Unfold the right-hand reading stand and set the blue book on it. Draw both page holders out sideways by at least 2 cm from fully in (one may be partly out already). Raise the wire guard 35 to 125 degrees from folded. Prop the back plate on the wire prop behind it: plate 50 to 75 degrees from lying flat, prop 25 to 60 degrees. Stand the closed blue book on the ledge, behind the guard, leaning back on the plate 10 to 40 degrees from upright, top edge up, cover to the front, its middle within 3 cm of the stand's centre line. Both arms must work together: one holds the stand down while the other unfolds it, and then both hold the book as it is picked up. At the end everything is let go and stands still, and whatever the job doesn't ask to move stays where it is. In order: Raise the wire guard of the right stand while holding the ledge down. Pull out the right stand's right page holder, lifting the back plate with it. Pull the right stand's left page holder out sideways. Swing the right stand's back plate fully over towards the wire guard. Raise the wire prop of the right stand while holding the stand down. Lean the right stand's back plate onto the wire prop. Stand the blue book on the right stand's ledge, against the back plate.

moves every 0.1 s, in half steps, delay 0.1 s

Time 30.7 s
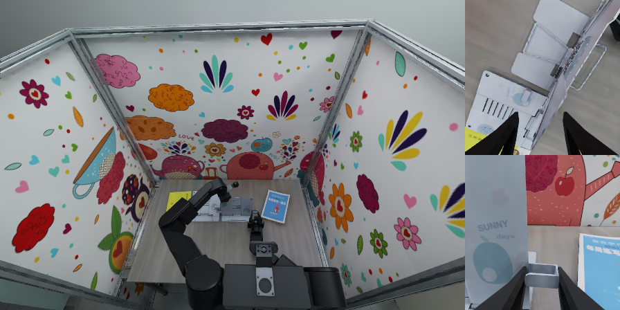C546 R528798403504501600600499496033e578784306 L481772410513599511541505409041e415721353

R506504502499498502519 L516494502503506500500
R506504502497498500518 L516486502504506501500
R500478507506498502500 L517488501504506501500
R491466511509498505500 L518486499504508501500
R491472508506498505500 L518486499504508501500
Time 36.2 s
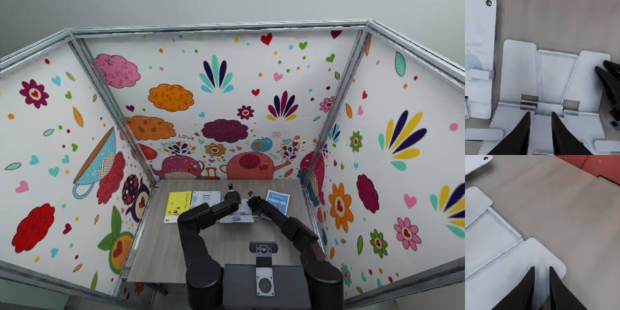C546 R518812429448563558574499567016e591757346 L491791412498596526599498514022e434733360

R503518490 L491534511
R503518490 L493542502
R503518490 L492542497
R503518490 L494532501
R503518490 L495524504
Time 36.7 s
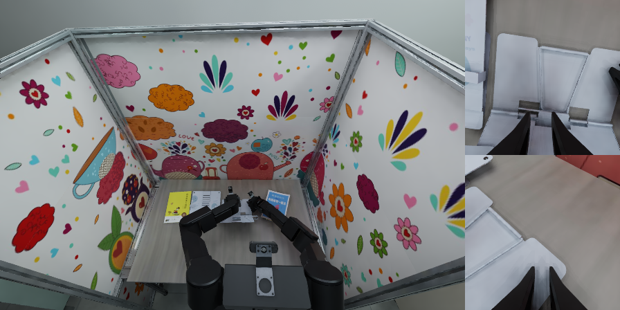C546 R518812429448563558574499567016e591757346 L490798412498596526599499515022e435738358

R503518490 L496522502
R503518490 L494522501
R503518490 L496522502
R503518490 L496522502
R502518491 L496518502
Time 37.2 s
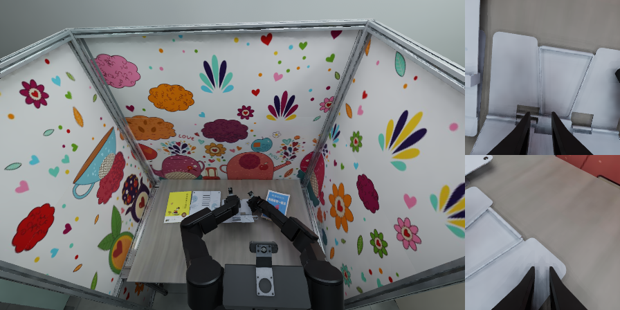C546 R518812429448563558574499567016e591757346 L490802413498596526599499515022e436740358

R503516490 L496512499
R503518490 L496506502
R502518491 L496506502
R503518490 L496506502
R503516490 L496506502
R503518490 L499504502
